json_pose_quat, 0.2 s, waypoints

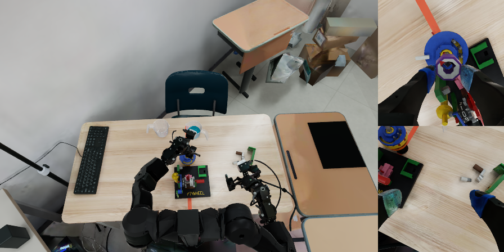R 258 -223 197, 67 31 -67, 41 -91 -1, 91. L 388 2 150, 22 -12 -97, -49 -87 0, 32. Camera -87 -10 1242, 50 0 -87, -3 -100 -2
{"right": {"position": [0.258, -0.223, 0.197], "rotation": [0.090, -0.894, -0.191, -0.394], "gripper": 0.091}, "left": {"position": [0.388, 0.002, 0.150], "rotation": [0.032, 0.960, -0.250, 0.125], "gripper": 0.032}}

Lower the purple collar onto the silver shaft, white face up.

{"right": {"rotation": [0.090, -0.895, -0.191, -0.394], "gripper": 0.092}, "left": {"position": [0.388, 0.001, 0.147], "rotation": [0.033, 0.960, -0.249, 0.127], "gripper": 0.018}}
